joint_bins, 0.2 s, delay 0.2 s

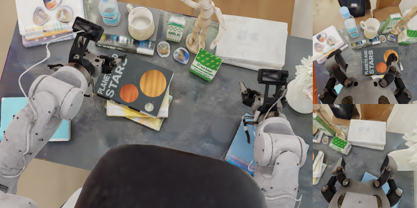R joints -96 -74 92 -129 -75 2 61, 432 -255 168, 80 9 -60, 12 -99 1, 111. L joints 84 -59 -77 -129 63 17 -65, 441 207 207, 75 -17 -64, -21 -98 1, 117. Camera 185 7 1025, 15 3 -99, 19 -98 0

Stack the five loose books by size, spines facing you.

111 127 130 120 127 128 120 213 118 122 139 125 129 134 111 243
